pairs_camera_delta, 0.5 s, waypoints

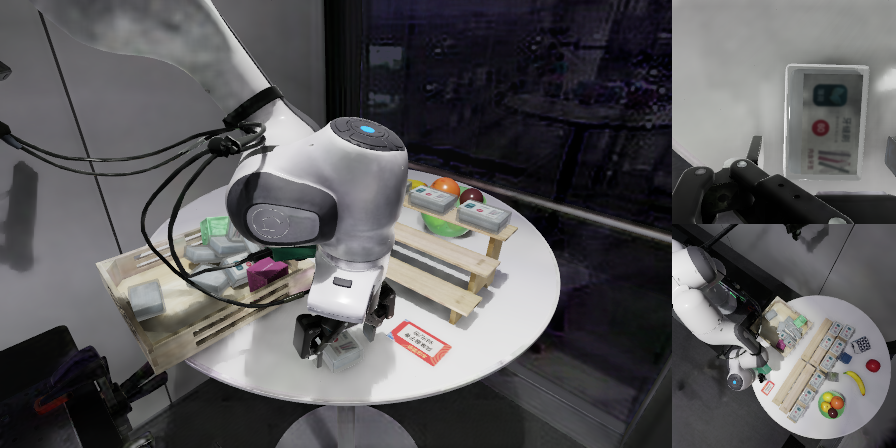R 10 186 561, -6 79 61, 86 -26 43, 83. Camera 453, -1 -87 -49

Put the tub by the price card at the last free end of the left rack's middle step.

position x=-4 y=-26 z=-17 rotation rx=+0.0 ry=-4.2 rz=-3.6 grip=+1
